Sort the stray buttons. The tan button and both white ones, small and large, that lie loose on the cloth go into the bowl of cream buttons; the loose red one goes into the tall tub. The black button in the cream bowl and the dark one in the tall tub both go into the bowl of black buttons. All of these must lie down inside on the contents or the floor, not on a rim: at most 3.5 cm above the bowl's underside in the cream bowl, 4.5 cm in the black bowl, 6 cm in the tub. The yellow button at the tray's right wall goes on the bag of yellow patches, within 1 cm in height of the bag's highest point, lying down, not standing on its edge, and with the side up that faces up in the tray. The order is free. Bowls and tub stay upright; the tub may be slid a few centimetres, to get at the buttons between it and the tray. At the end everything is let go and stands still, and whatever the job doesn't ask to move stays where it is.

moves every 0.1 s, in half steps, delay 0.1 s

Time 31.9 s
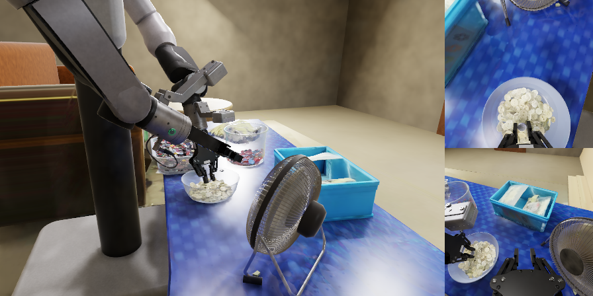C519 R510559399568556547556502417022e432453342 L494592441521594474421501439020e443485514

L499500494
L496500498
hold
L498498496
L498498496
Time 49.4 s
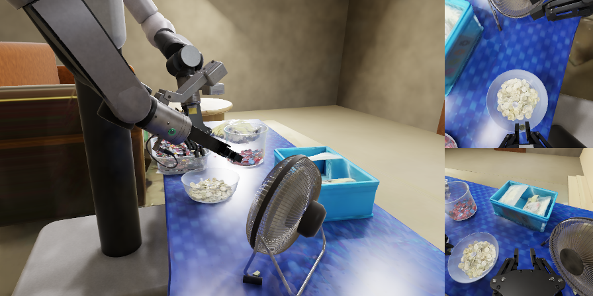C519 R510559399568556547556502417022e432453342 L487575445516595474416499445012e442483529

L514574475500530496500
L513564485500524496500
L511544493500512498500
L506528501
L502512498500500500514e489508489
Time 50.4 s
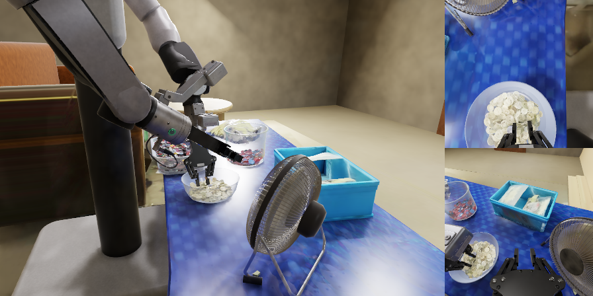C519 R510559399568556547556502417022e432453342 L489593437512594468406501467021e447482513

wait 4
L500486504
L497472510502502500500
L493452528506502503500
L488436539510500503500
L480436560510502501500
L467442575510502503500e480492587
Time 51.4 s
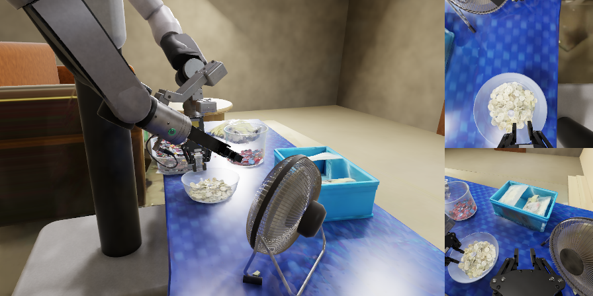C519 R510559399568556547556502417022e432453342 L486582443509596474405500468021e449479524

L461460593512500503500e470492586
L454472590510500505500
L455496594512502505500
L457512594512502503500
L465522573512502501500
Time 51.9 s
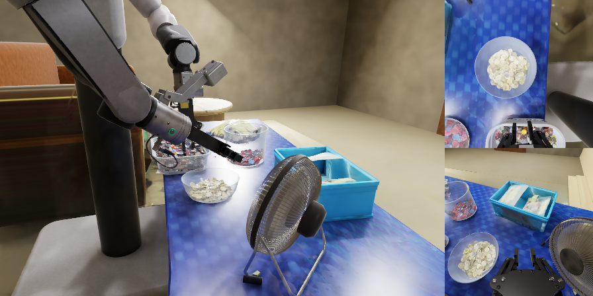C519 R510559399568556547556502417022e432453342 L475575466505599484405500469021e444476543

L475526552510500501500
L486530525506500501500
L493536511506500501500
L498522502
L498508498
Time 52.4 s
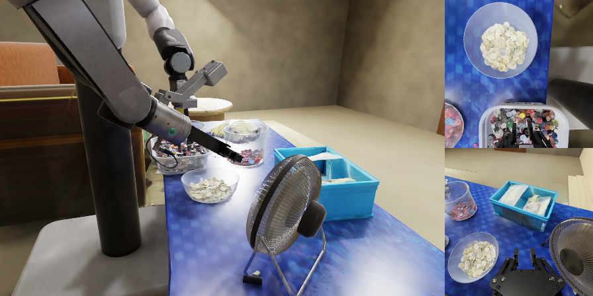C519 R510559399568556547556502417022e432453342 L471582475505599491405501469021e441476546

hold
hold
L498516500
L498532500
L496534500
L494530499
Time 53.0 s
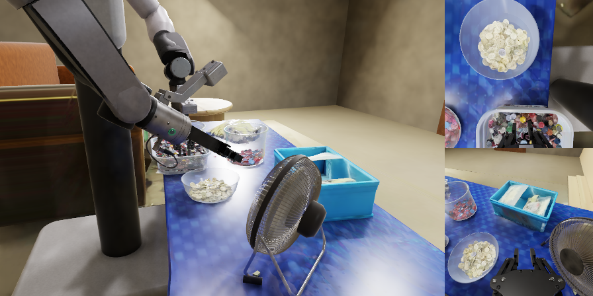C519 R510559399568556547556502417022e432453342 L472586475505599491405502470021e441477544

L496524500
L496518502
L498510500500500500495
L496506500500500500495
L498506500500502500495
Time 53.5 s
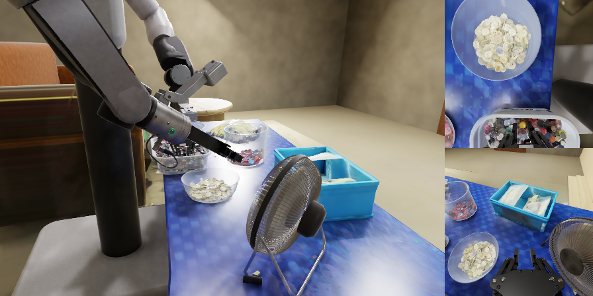C519 R510559399568556547556502417022e432453342 L471590475505599491405502469018e441478542

L500506500500502500495
L498504502500500500495
L500504504500500498495
L500504504500500500495
L500504504500500500495
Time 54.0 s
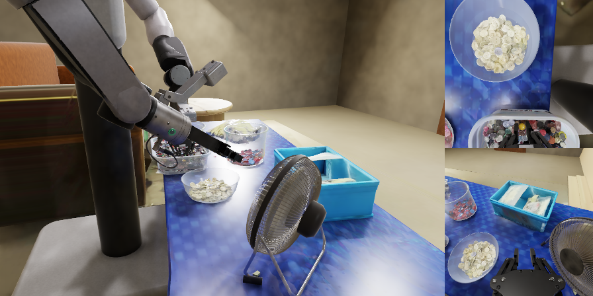C519 R510559399568556547556502417022e432453342 L471591475505599490405502470014e441479541

L500504504500500500508
L500504504
L500504504
L500504504
L500504504
L500504504
L500504504
L500504504
L500504504
L500504504
L500504504
L500500504502500500514
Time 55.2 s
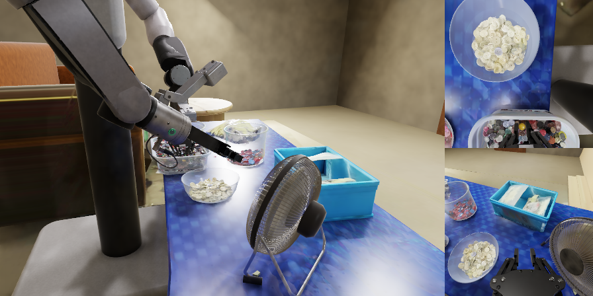C519 R510559399568556547556502417022e432453342 L471591474505599490405502470014e441478542

L500498504502500500507
L498484504
L496470502
L502462500
L504460500
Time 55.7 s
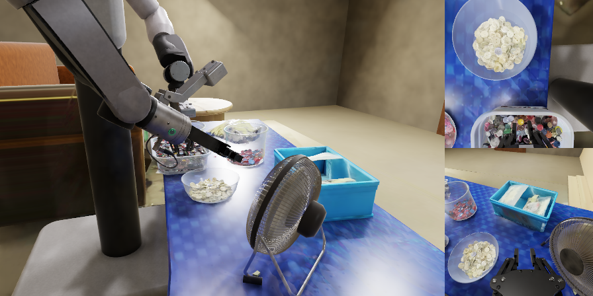C519 R510559399568556547556502417022e432453342 L470587475504600491405502470021e441477543

L504476502
L504492500
hold
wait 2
L502512502
L502526502
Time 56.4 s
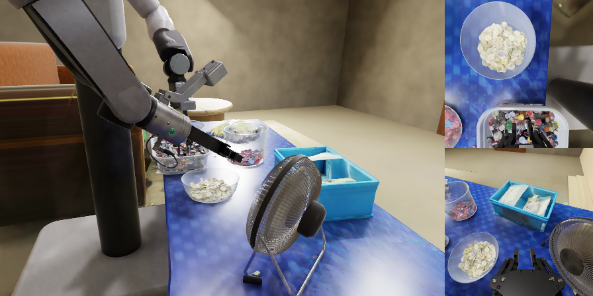C519 R510559399568556547556502417022e432453342 L471583475505599491405502470021e441476545

L498530502
L496528500
L496520500
L496514500
L496508498
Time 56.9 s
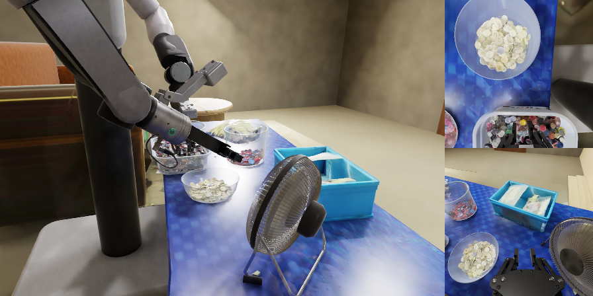C519 R510559399568556547556502417022e432453342 L471589475505599491405502470021e441478543

L496504498
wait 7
L500502500
hold
hold
hold
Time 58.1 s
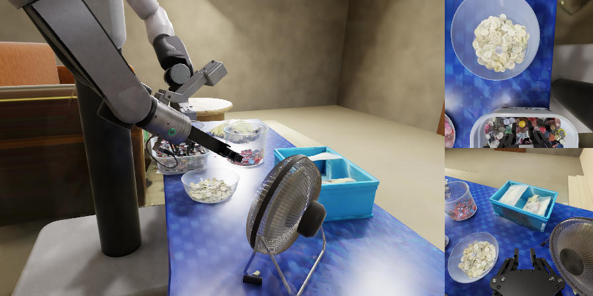C519 R510559399568556547556502417022e432453342 L471590475505599491405502470021e441478542

hold
L500502500
L500504500
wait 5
L500502500
hold
hold
hold
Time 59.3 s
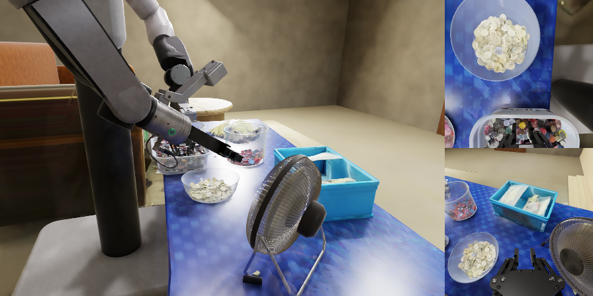C519 R510559399568556547556502417022e432453342 L471590475505599491405502470021e441478542

hold
L500504502
L500504502
L500504504
L498504504
L498504504
L497502506
L497502506
L497502506
L497502506
L497502506
L497502506
L497502506
L497502506
L497502506
L497502506
L497504506500498500495
L497504506500498500495
L499504506502498500495
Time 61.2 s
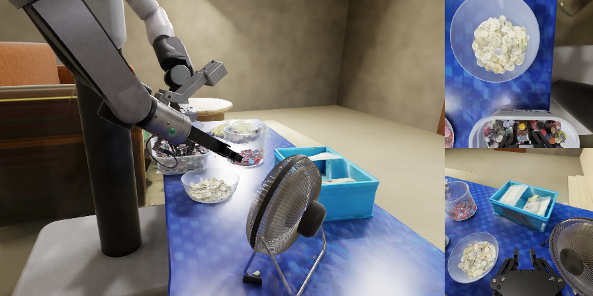C519 R510559399568556547556502417022e432453342 L471590474505599490405502470018e441478542

L501504506502500500495
L499504506502500500495
L499504506502500498495
L499504506502500498508
L499504506
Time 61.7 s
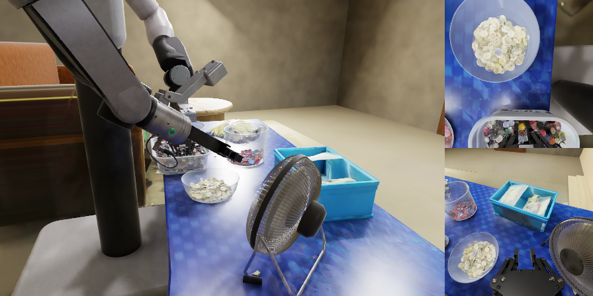C519 R510559399568556547556502417022e432453342 L471591474505599490405502470015e441479541

L499504506
L499504506
L499504506
L499504506
L499504506
L499504506
L499504506
L499504506
L499504506
L499500506500500500514
L499498506500500500506
L497484506
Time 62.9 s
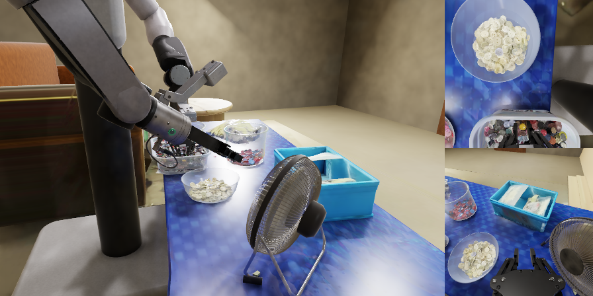C519 R510559399568556547556502417022e432453342 L471591474506599490405503470017e441479541

L496470504
L504458498
L508456499
L508474499
L508488499
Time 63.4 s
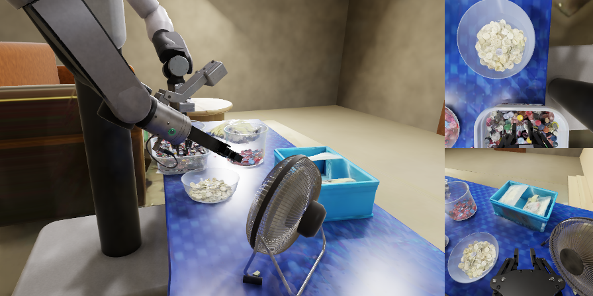C519 R510559399568556547556502417022e432453342 L470584475505599491405502470021e441477545

L506494501
L506496501
L506496501
L506496501
L506496501
L506496501
L506496501
L504498500
hold
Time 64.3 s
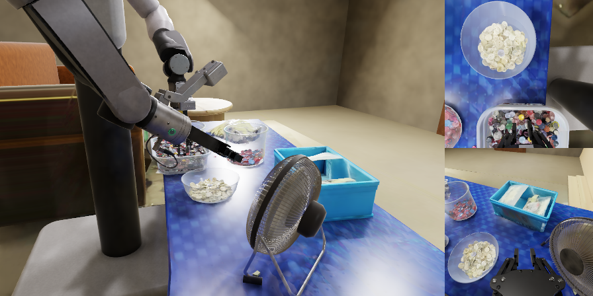C519 R510559399568556547556502417022e432453342 L471583475505599490405502470021e440476546

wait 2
L500498500500492500500
L500498500500486500500
L494500497500474502500
L494502497500464502500
L490502495498456502500
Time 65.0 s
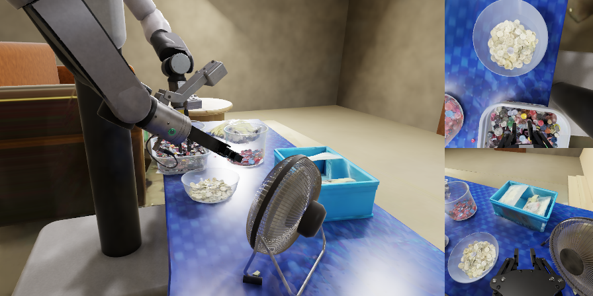C519 R510559399568556547556502417022e432453342 L472582476507599492410503457021e435480545

L488502495498450502500
L484502495498448502500
L485502491498450502500e437534466
L485502489496454504500e453524468
L495502493498458502500
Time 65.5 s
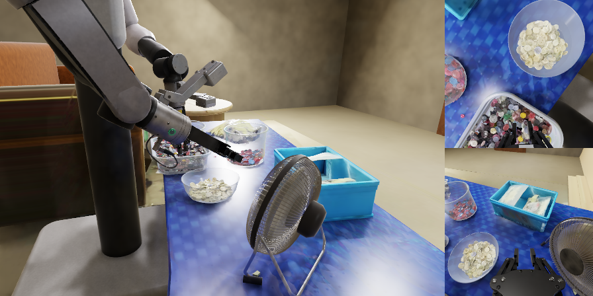C519 R510559399568556547556502417022e432453342 L471582476510599496438503422021e419489538

L492502495498470502500
L491502493498480502500
L496502496500490500500e500500498
L499500494e510498505
hold
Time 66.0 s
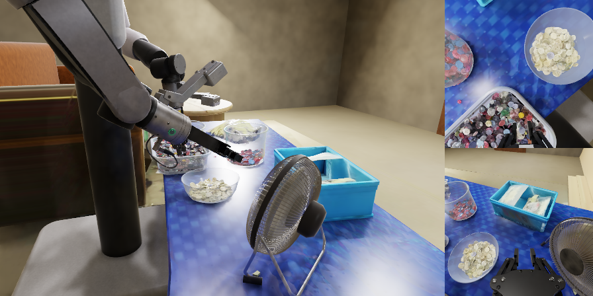C519 R510559399568556547556502417022e432453342 L470583475510599497455502411021e412492533

hold
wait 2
L498510500
L498518500
L498522498
L498524496e524494506
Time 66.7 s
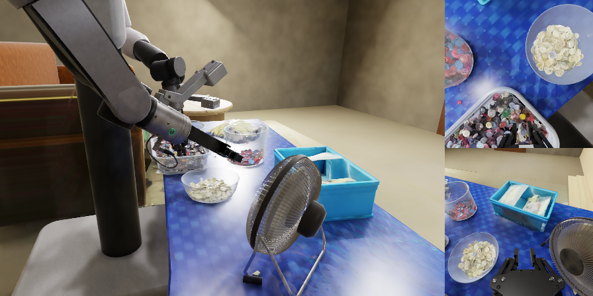C519 R510559399568556547556502417022e432453342 L470584476510599498454503411021e413492534

L498520498e525492510
L504516504
L502512502
L500510498
L500504496
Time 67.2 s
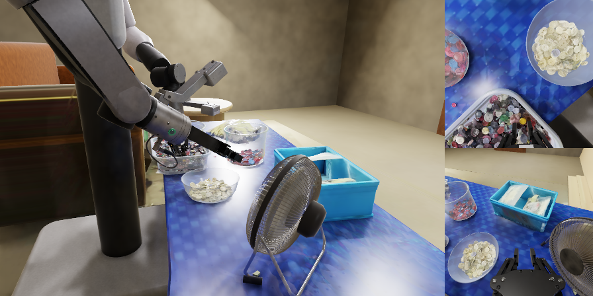C519 R510559399568556547556502417022e432453342 L470589476510599498454503411021e417491534

hold
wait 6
L500502500
L500504500
hold
hold
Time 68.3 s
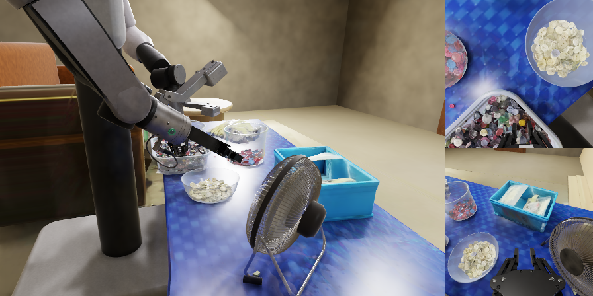C519 R510559399568556547556502417022e432453342 L470590475510599497454502411021e418491534

hold
hold
hold
L500504500
hold
L498502502
L496502504
L496502504
L496502504
L496502504
L496502504
L496502502
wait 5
L498502502
L498504502
L498504502
L498504502
L498504502
L498504502
L498504502
L498504502
L498504502
L498504502
L498504502
L498504502
L498504502
L498504502
L498504502
L498504502500500502495
L498504500500500502495
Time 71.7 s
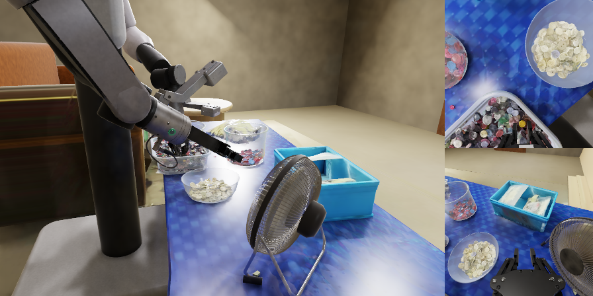C519 R510559399568556547556502417022e432453342 L470590475511599497454503411019e418491534

L498504500498500500495
L496506498498500500495
L496504500500500502495
L498504502502500502495e512496503
L498504502500500502495e512496505
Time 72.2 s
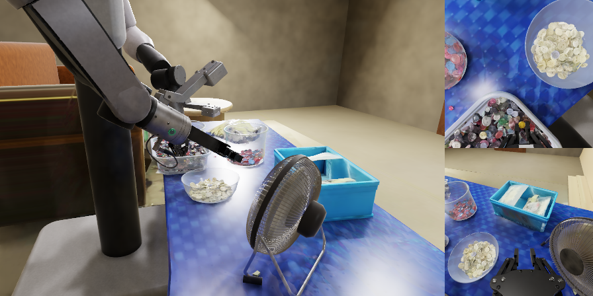C519 R510559399568556547556502417022e432453342 L470591475511599497455502411012e418491534

L498504502500502500495
L498502504500500500508
L498502504
L498504502
L498504502
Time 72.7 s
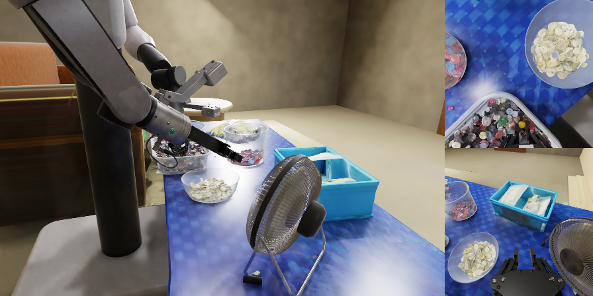C519 R510559399568556547556502417022e432453342 L470591475511599496454502411012e419491535

L498504504
L498504504
L498502502
L498502502
L498504504
L498498504
L498494504
L501482508
L507472511500498500500
L523470534498490498500
L533476557498482496500
L542474586500476496500e495478552
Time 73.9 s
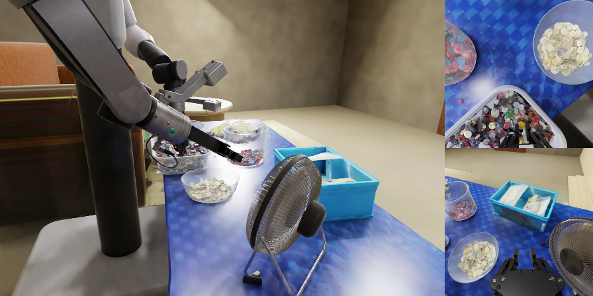C519 R510559399568556547556502417022e432453342 L471587481510599497458502409012e417489539

L547470595498474496500e497472556
L557466606499472494500
L553466601499472494500
L553466601499472494500
L553466601499472494500
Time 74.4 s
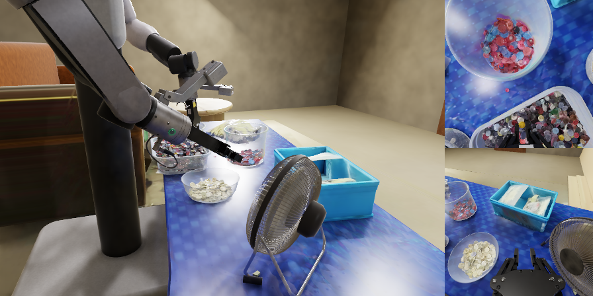C519 R510559399568556547556502417022e432453342 L480581506512599499481501402012e415483551

L555470603499472494500
L553472603499474494500
L552478607501472494500
L552482607501472494500
L552488607501472494500
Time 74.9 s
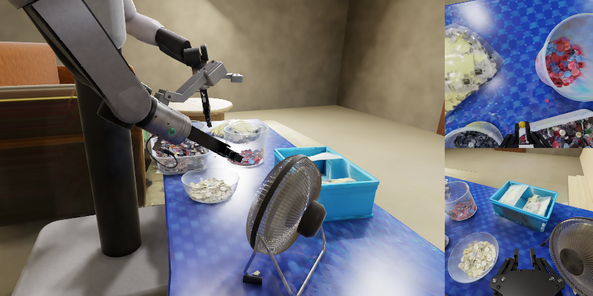C519 R510559399568556547556502417022e432453342 L491575532515599501506501400012e414478559

L552492609500472496500
L552494607500472496500
L552494607503472494500
L553496601501472494500
L553496603500472496500
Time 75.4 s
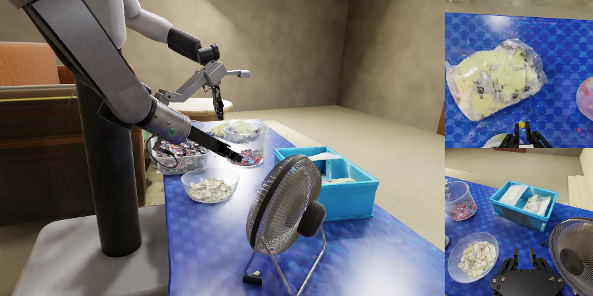C519 R510559399568556547556502417022e432453342 L502575560516599506530501405012e420474561

L551494599502474496500
L550492591503476494500
L540504562501480494500
L530514541500484496500
L521522514500490498500
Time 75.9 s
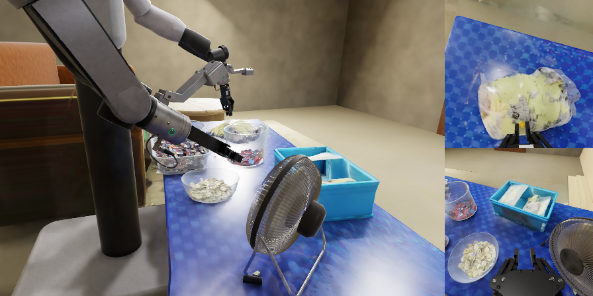C519 R510559399568556547556502417022e432453342 L511577582517598511550501413012e431472558

L516522503500494498500
L513518495
L510512497
L511504495
L509498495
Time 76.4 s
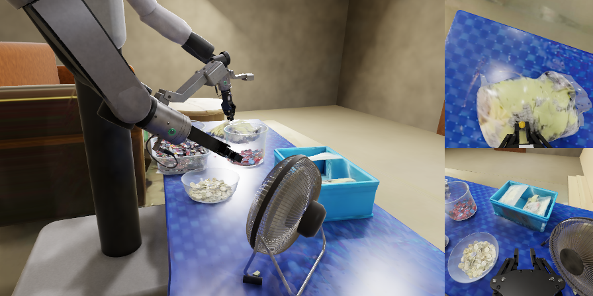C519 R510559399568556547556502417022e432453342 L512583584517598511553501415012e438472553

L510494497500500498514
L510494497500500498508
L508494497
L511494495
L509496495
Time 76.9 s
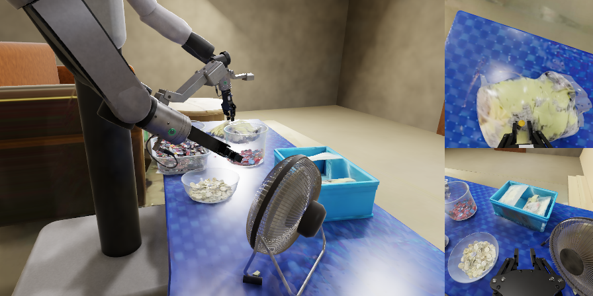C519 R510559399568556547556502417022e432453342 L512582584517598512553501415020e438472553

L509496495
L509496495
L508496497
L508496497
L506498497
L506498497
L506498497
L506498497
L506498497
L506498499
L504498498
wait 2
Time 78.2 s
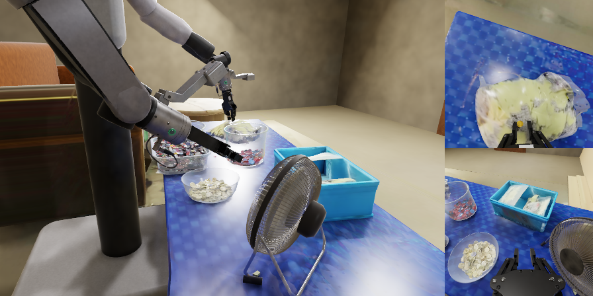C519 R510559399568556547556502417022e432453342 L513582583517598512553501415020e438472553

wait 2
L500488500
L500476498
L508478479500506496500
L514486459503512492500
L521490428505520486515
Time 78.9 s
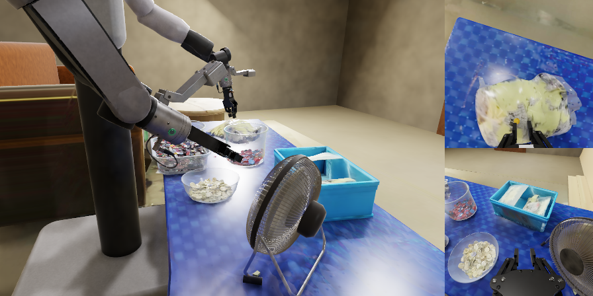C519 R510559399568556547556502417022e432453342 L514578581520597512551500414020e434473556

L525492408508526483515
L526504394508530481510
L526514392508530479500
L526530390508528479500e483534462
L524544390506528480500e494538451
